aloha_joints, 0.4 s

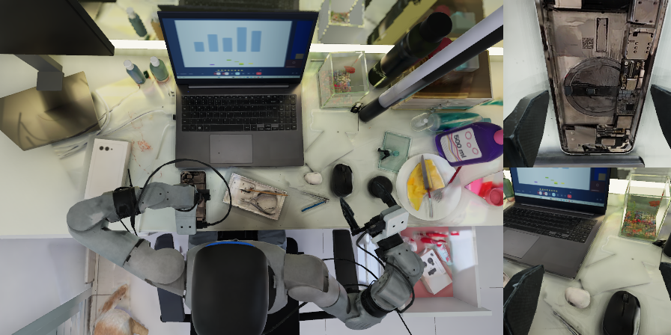R joints 31 -40 -87 -39 63 65 58, 162 -281 187, 88 37 -31, 36 -93 -7, 82. L joints -77 76 -79 -44 12 -16 -79, 157 118 17, -1 0 -100, 1 100 0, 71. Camera 147 -5 863, 11 -5 -99, -1 -100 5
[-1.340, 1.333, -1.378, -0.774, 0.205, -0.276, -1.373, 0.87, 0.538, -0.700, -1.526, -0.685, 1.103, 1.133, 1.011, 1.00]

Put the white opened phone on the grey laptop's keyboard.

[-1.451, 1.352, -1.446, -0.781, 0.154, -0.276, -1.362, 0.36, 0.538, -0.700, -1.526, -0.685, 1.103, 1.133, 1.011, 1.00]
